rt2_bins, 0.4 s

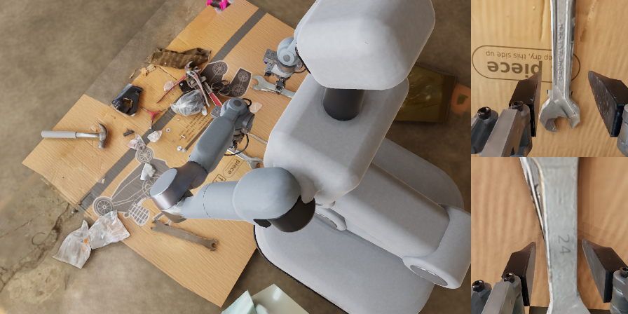R 232 -359 14, 0 -1 -100, 14 -99 0, 42. L 246 -20 75, -5 3 -100, 0 -100 -3, 39. Camera 16 368 1450, 15 -24 -96, -85 -53 0

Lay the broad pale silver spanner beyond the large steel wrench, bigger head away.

0 128 128 126 128 128 129 255 128 128 128 128 128 128 156
